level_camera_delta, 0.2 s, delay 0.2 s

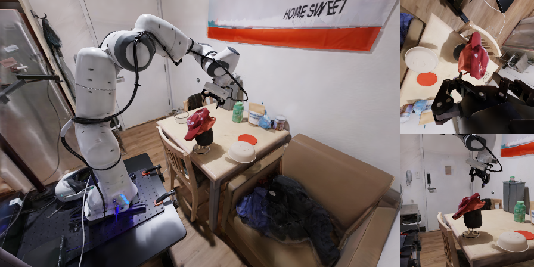R 59 427 936, -28 92 26, -88 -36 31, 88. Camera 819, 0 57 82, 100 0 0

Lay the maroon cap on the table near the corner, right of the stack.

R517499525506491504500
